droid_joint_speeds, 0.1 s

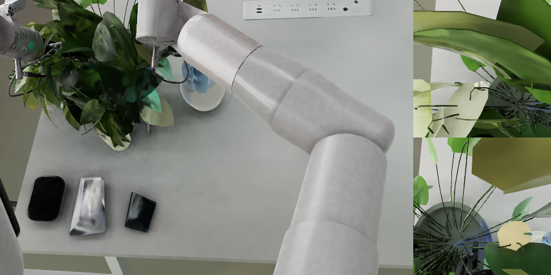R joints 72 13 -74 -70 131 31 -59, 581 16 142, 44 27 -86, 5 -96 -27, 35. L joints -71 44 73 -84 -133 40 58, 570 185 138, 46 -14 -88, 3 -98 17, 36. Camera 9 -211 857, 46 14 -88, 5 -99 -13

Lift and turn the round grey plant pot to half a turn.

[-0.21, -0.10, 0.23, -0.33, 0.03, -0.77, -0.73, 0.49, -0.03, -0.17, -0.21, 0.57, 0.63, 0.99, -0.79, 0.48]
